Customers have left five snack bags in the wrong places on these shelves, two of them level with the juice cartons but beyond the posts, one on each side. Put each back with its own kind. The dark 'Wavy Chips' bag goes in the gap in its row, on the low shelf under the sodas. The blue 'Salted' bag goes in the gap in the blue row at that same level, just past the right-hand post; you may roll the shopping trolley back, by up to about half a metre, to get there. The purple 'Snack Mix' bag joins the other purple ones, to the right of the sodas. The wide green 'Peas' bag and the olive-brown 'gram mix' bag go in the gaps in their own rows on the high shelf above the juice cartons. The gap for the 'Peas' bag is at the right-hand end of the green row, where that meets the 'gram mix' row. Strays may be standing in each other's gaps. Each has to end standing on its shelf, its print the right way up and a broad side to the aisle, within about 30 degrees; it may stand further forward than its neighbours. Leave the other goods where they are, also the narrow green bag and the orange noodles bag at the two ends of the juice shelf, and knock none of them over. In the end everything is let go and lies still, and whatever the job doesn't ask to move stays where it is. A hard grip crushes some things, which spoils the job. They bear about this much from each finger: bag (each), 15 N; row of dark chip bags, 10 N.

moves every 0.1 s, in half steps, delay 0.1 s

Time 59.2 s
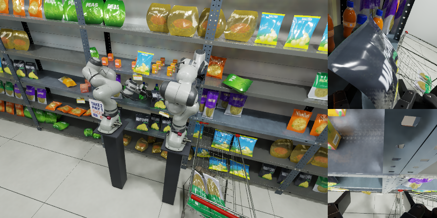C534 R580659602514586548597498475088e527613460 L493736646590541483494474404072e347649619

L500502500500498500487
L500500500500500500490
hold
hold
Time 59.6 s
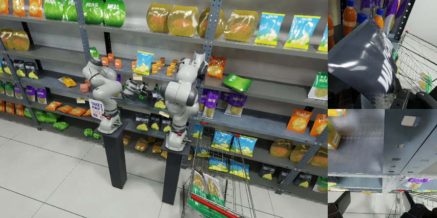C534 R580659602514586548597498475088e527613460 L493737646589542484495474404059e347649620

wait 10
L499492496
L498484492
L497476490
L494474489
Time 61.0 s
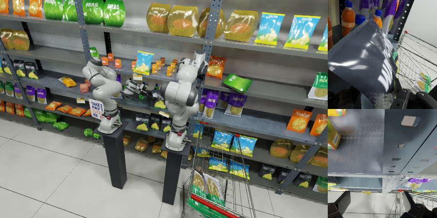C534 R580659602514586548597498475088e527613460 L493735645589542483494474404059e347648619

L496484493
L499494496
hold
hold
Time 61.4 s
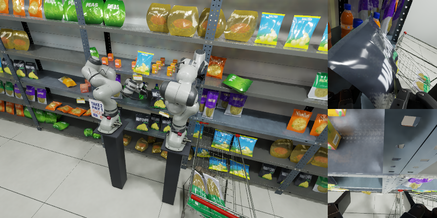C534 R580659602514586548597498475088e527613460 L493732644589542483494474404059e346646617

hold
L494498481
L489498461
L478496427
L471492411
L465496419
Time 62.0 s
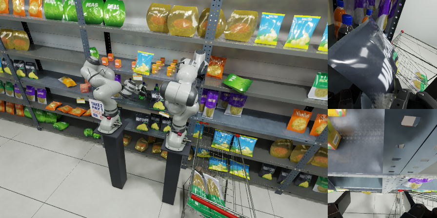C534 R580659602514586548597498475088e527613460 L490733634589542483494473404059e343646615

L462502441
L447516473499504498500
L432528484500508500500
L405544498500510500500
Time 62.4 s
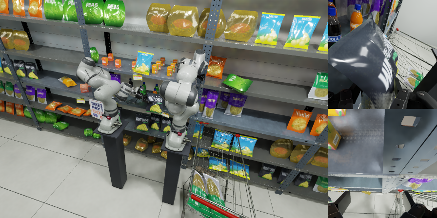C534 R580659602514586548597498475088e527613460 L481735624589542482493473404059e335645606

L392554499499508498500
L389562501499506496500
L393564501
L399568499497500499500
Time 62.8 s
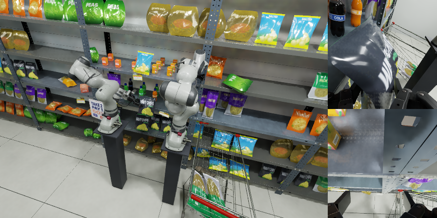C534 R580659602514586548597498475088e527613460 L459746624589540478489473404059e329640594

L400570497497498499500
L399574499499494496500e469534457
L399574501499492496500e468542454
L406576503500490494500
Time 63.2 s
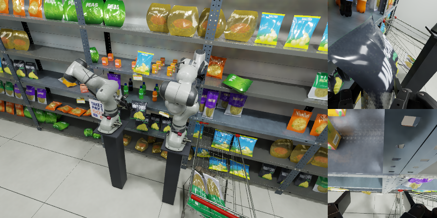C534 R580659602514586548597498475088e527613460 L438761624590540481492472404059e324643586

L409578505501490496500
L410580508499488498500
L411582510499486496500
L413584511501484496500
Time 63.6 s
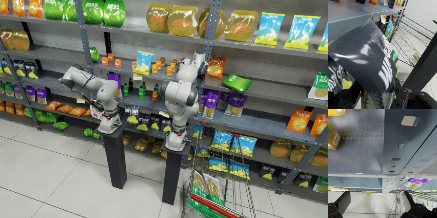C534 R580659602514586548597498475088e527613460 L418778626592538489501471404059e319653578

L414586513501482497500e480580452
L418586520500480500500e484580452
L420586524499480498500
L421590530502480499500
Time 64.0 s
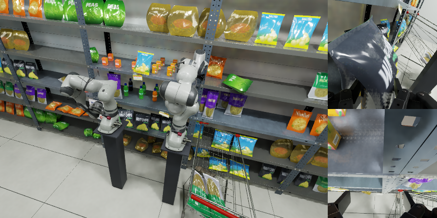C534 R580659602514586548597498475088e527613460 L400796629593537503515471405059e316667571

L423590536503480501500
L432582543503480501500
L438578543503482501500
L461560547501486502500
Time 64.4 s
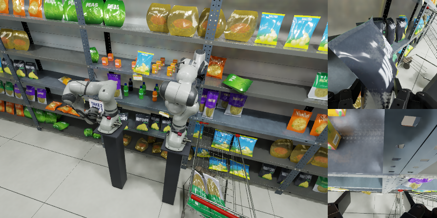C534 R580659602514586548597498475088e527613460 L385814637591539517529473408059e317682568

L479546547501490502500
L513528559
L528524573501496502500
L548520588
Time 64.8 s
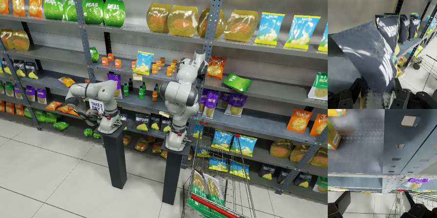C534 R580659602514586548597498475088e527613460 L382822647589539523535474410059e320692572

L553520590
L541524573
L526528555e533520569
L510524530e525506557
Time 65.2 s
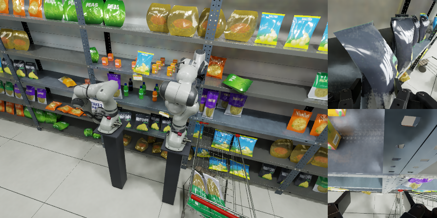C534 R580659602514586548597498475088e527613460 L392827664589540524536474410059e325699583

L506516519
L504512511
L499512504
L502514506
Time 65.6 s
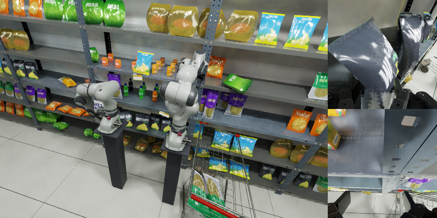C534 R580659602514586548597498475088e527613460 L393830668588540524536474410059e329700591

L506514511
L504508507
hold
L497500497
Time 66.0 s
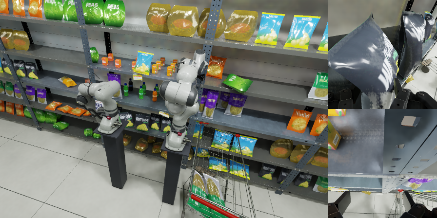C534 R580659602514586548597498475088e527613460 L394832669589540524536474410059e331700595

hold
hold
hold
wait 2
L501500497500502500520
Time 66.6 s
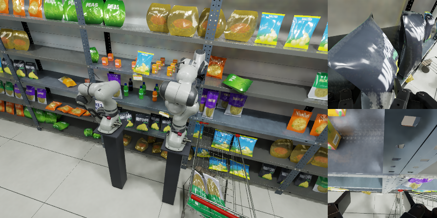C534 R580659602514586548597498475088e527613460 L393832669589540524536474410059e331700595

L499500498500500500520
L500500500500500500517
L501498502500500500508
hold
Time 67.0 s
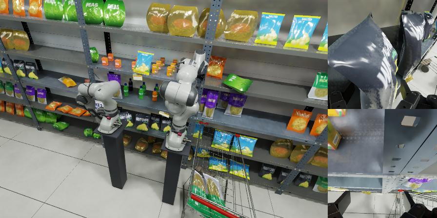C534 R580659602514586548597498475088e527613460 L393832669589540524536474410079e331700595

hold
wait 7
L482492495
L461484492
L442472483
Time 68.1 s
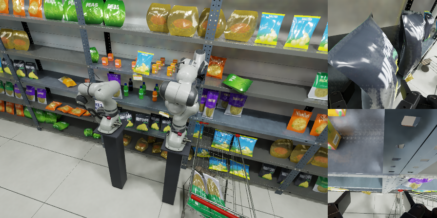C534 R580659602514586548597498475088e527613460 L391831669588540524536474410079e330699594

L438468476
L465482484
L482494483498496501460
L491504480495492504460e492482496
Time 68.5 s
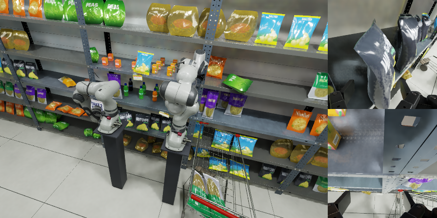C534 R580659602514586548597498475088e527613460 L381827665588540524536474411078e326694591

L493516460491482511460e482474478
L500524448488476514460
L517532442489472516460
L517534442489472516460
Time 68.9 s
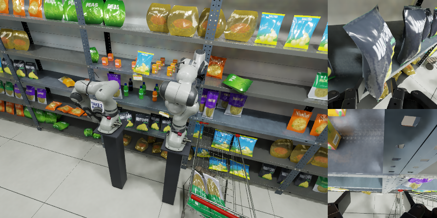C534 R580659602514586548597498475088e527613460 L380831657581549532550470419043e324691587

L520532464492480513461
L530532484496488508470
L539538502499494503479
L544540505501498502489
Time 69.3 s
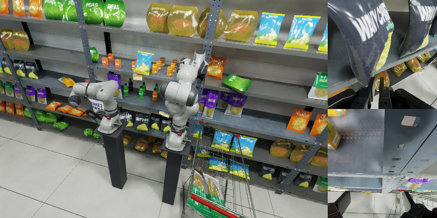C534 R580659602514586548597498475088e527613460 L385838650572557539562470427007e322694580

L539534508
L533528510
L510514518e516506535
L495504525
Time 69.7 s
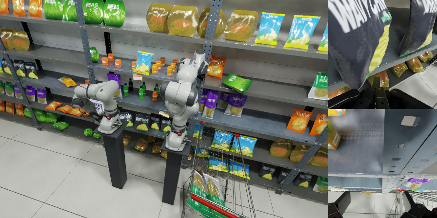C534 R580659602514586548597498475088e527613460 L393844650572558539563471428000e326701582

L486498534
L486500534
L489502537
L490502541
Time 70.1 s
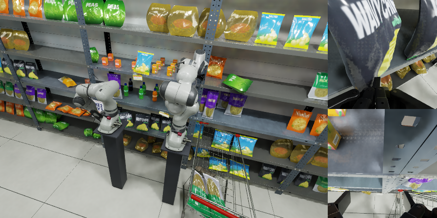C534 R580659602514586548597498475088e527613460 L390844657572558539563471428000e327700588

L495502525
L498502520e510496524
L498500520e511496526
L496500527
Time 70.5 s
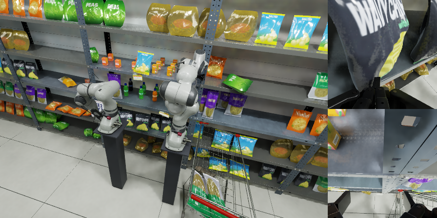C534 R580659602514586548597498475088e527613460 L389844662572558539563471428000e329700592

L497500518
L499500511
L499500511
L499500517
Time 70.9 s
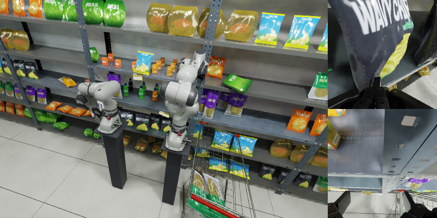C534 R580659602514586548597498475088e527613460 L389844665572558539563471428000e331699596

L500502519e514498523
L499502517e514498525
L500502513
L500500506
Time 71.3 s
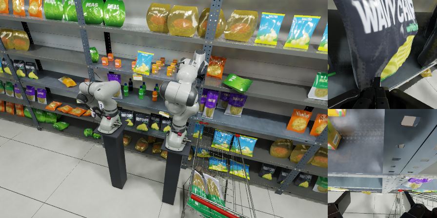C534 R580659602514586548597498475088e527613460 L388845668572558539563471428000e333699598

hold
hold
hold
hold
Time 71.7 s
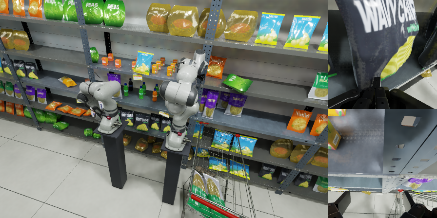C534 R580659602514586548597498475088e527613460 L388845669572558539563471428000e333699599

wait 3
L494496483
L486492464
L477478449499496496500
L475464449498494494500
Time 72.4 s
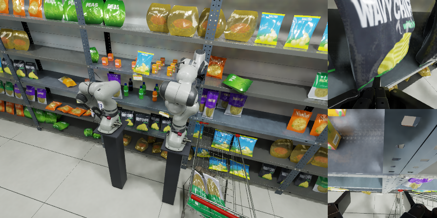C534 R580659602514586548597498475088e527613460 L387844664572557540563470428000e331697596

L480436464496490489500
L484418476493484484500
L482388483489478478500
L479372482488472475500
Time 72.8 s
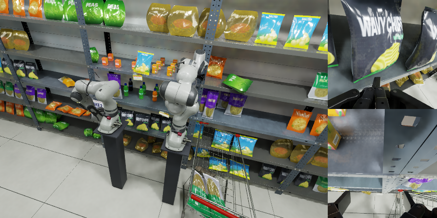C534 R580659602514586548597498475088e527613460 L382831658573551545566461436000e323687587

L482360483485470473500e461406414
L482362485485468473500e469410405
L487364487484468476500
L489366487482468476500
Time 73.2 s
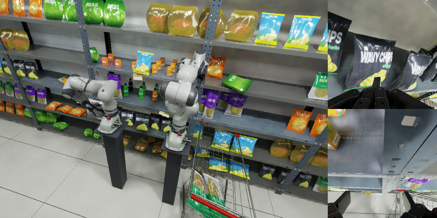C534 R580659602514586548597498475088e527613460 L378803656571542557569442457000e317669572

L494364494479468475500
L495364497477466476500e512404420
L498370494479466475500e520414412
L499372492479468475500
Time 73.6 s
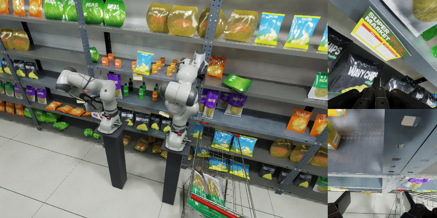C534 R580659602514586548597498475088e527613460 L376775656563538567564425483000e318649558

L500392494482472476500
L504404499483478480500e538422460
L511434507489484485500e524458469
L511456507492486490500
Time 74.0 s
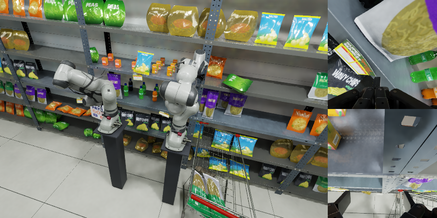C534 R580659602514586548597498475088e527613460 L376754656556537574552415503000e324634546

L515482514494492496500
L519492521495498497500
L519502521
L514504518
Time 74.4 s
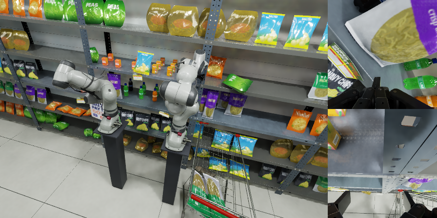C534 R580659602514586548597498475088e527613460 L379749659554536576548413508000e324633544

L509504510
L504504501
L501504497
L503504497
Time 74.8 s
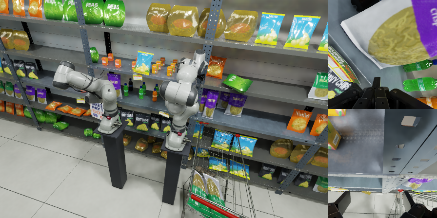C534 R580659602514586548597498475088e527613460 L380749661554536576548413508000e323635546

L503502497
L503502497
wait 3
L508502510
L515504520
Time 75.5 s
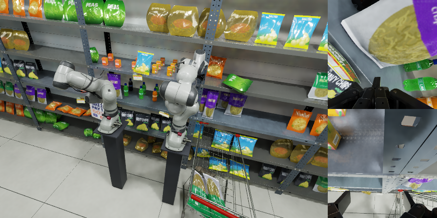C534 R580659602514586548597498475088e527613460 L381749661554537576548413508000e323636546

L519504532
L517506532
L512502532500496500500
L512502532
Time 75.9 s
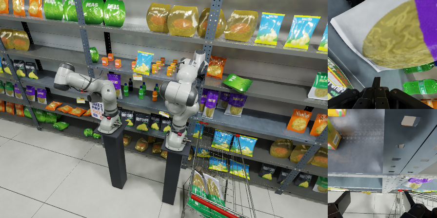C534 R580659602514586548597498475088e527613460 L384750666554537576548413509000e320641550

L511502534500494500500
L509502535500492500500
L508500537501488502500
L507500535501484502500
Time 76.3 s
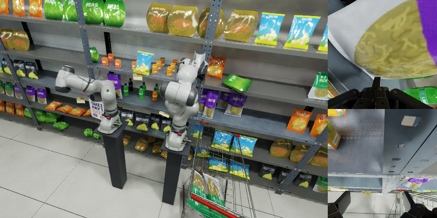C534 R580659602514586548597498475088e527613460 L387750673551537578547412511000e318647554

L504502537500482500500
L503504535498482501500
L499502536500482500500
L497500537501480502500
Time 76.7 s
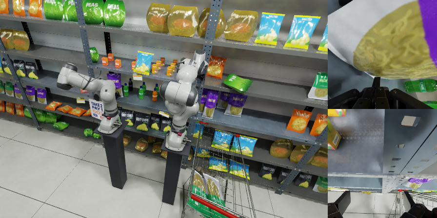C534 R580659602514586548597498475088e527613460 L388750680541537583545412517000e319644563

L495502535501480502500e520464555
L492502534499480503500e525458557
L493500536501482502500
L493500536500482500500
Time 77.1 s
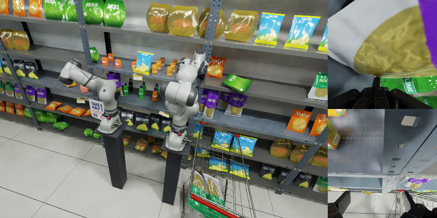C534 R580659602514586548597498475088e527613460 L388750687529537588543413523000e322639573

L489504518500488500500e519478532
L490502516500490500500e524470534
L492498520500490500500
L493498523500488500500
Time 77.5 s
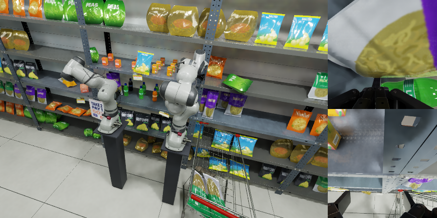C534 R580659602514586548597498475088e527613460 L387750692521537590541413527000e325635579

L493502511500492500500
L492502507e517480520
L492500509502496499500e523474526
L494498513503494501500
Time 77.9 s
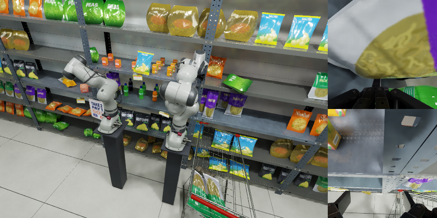C534 R580659602514586548597498475088e527613460 L385750694517538591540413529000e328633583

L498496513500494500500
L490502509500492500500
L489500510500492500500
L494500508e511492513
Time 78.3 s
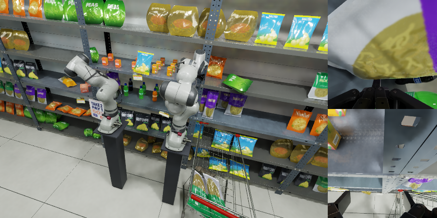C534 R580659602514586548597498475088e527613460 L385750696513538592538413530000e331630587

Le513490513
hold
hold
L496500499
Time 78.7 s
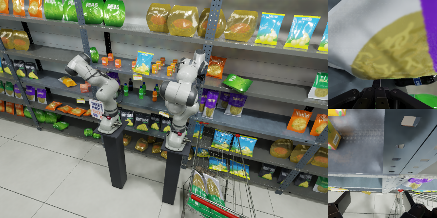C534 R580659602514586548597498475088e527613460 L385750697512538592538413531000e332629588

hold
hold
L500492481
L501484464
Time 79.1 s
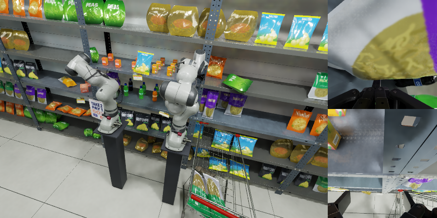C534 R580659602514586548597498475088e527613460 L384750697511538592538413531000e332628587

L501470432502506499500
L500462418502512499500
L497462413503518501500
L494462422504522505500e525444429
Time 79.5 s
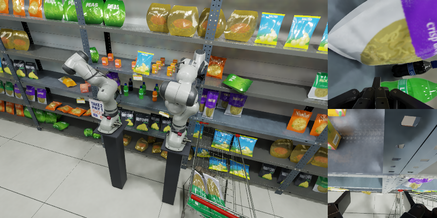C534 R580659602514586548597498475088e527613460 L384745683516537591540413528000e333621578

L488466443510522511500e526456443
L481466456516522516500
L467460464525526525500
L453454465530530534500
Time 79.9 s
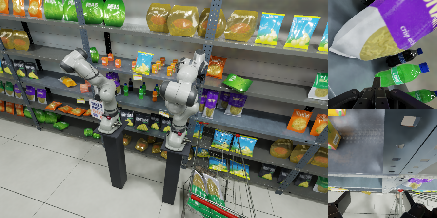C534 R580659602514586548597498475088e527613460 L381738672527531591553416513000e338613566

L438452472533532538500
L443454481534536539500
L436456491533538542500
L432458497531536543500
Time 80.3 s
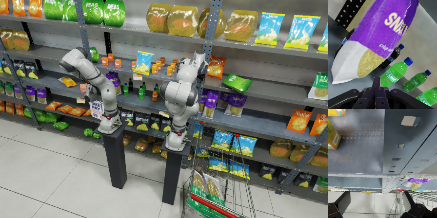C534 R580659602514586548597498475088e527613460 L369728667542519589574436479000e342608558

L436458504530536541540e496504480
L439460507531536538540e483516480
L444466510530534534540
L453472511526530529540
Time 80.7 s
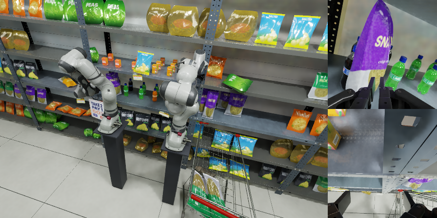C534 R580659602514586548597498475088e527613460 L355720668559514580579469447016e341608555

L466480513521526525540
L473484513519522519540
L480490509515516514540
L485492507509510510537
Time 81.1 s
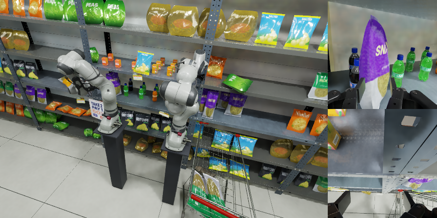C534 R580659602514586548597498475088e527613460 L348715671570514571572491431051e338612555

L491494505507508508528
L491492505507510508519e488512496
L493496504504506505511e489512493
L496500501
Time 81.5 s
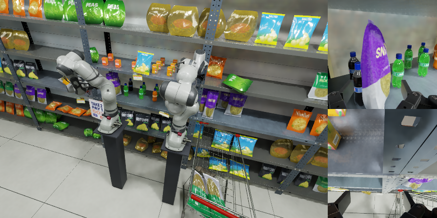C534 R580659602514586548597498475088e527613460 L346713672573514567568499426082e336614555

hold
hold
hold
hold
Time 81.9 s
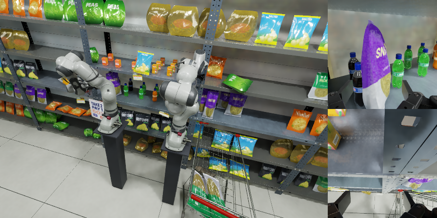C534 R580659602514586548597498475088e527613460 L346714672573514567567499426083e335615554

hold
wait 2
R507506483500496500500
R516510465499492498500
R531522433499484498500
